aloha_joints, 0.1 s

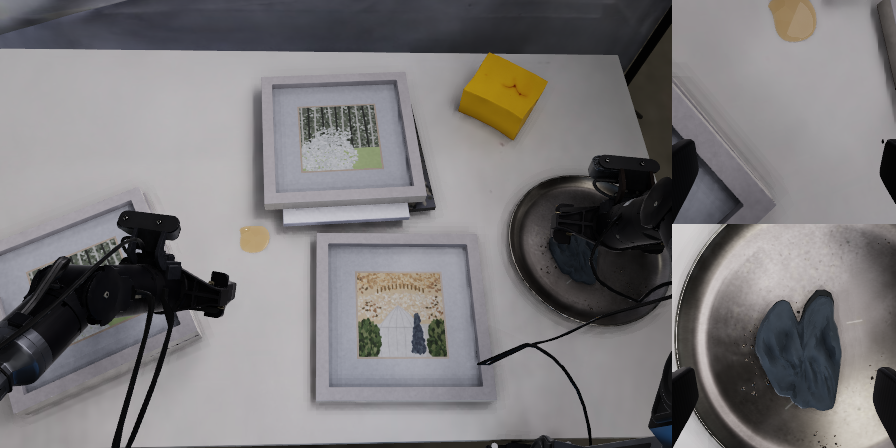R joints -15 94 -56 5 41 -15, 324 -423 99, 30 -5 -95, -16 -99 1, 98. L joints -24 78 -40 -20 33 8, 261 152 114, 33 -32 -89, -28 -93 23, 100. Camera 1 3 860, 42 -6 -91, -5 -100 4
[-0.424, 1.363, -0.703, -0.351, 0.583, 0.132, 1.00, -0.267, 1.635, -0.979, 0.084, 0.710, -0.270, 0.99]

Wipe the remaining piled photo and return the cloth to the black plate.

[-0.450, 1.382, -0.712, -0.328, 0.553, 0.100, 1.00, -0.289, 1.671, -0.986, 0.089, 0.708, -0.283, 1.00]
